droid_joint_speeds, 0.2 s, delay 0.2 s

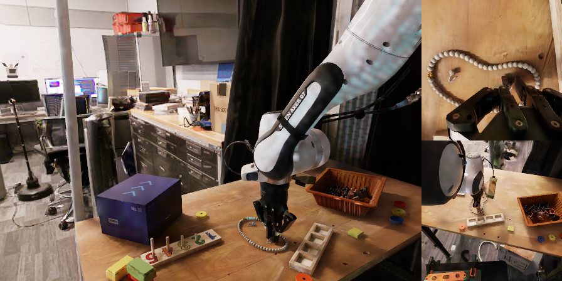R joints -15 14 3 -134 0 148 -95, 508 -106 16, 0 0 -100, -99 13 0, 13. Camera 128 478 466, 70 -67 -25, -69 -72 -3

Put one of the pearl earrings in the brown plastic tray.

[0.00, -0.26, 0.00, 0.02, 0.03, -0.26, -0.02, 1.00]
